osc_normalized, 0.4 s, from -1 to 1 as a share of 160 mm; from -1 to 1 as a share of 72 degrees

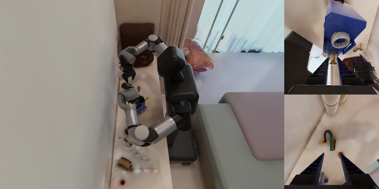R 356 -287 91, 4 -5 -100, -78 -63 0, 55. L 259 -26 170, -21 -46 -86, 90 -43 1, 30. Camera 231 654 1118, 1 -61 -79, -100 -1 0

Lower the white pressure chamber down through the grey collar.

[0.005, -0.006, -0.063, 0.000, 0.000, 0.000, 0.20, -0.002, 0.006, -0.008, -0.001, 0.007, -0.001, 0.21]
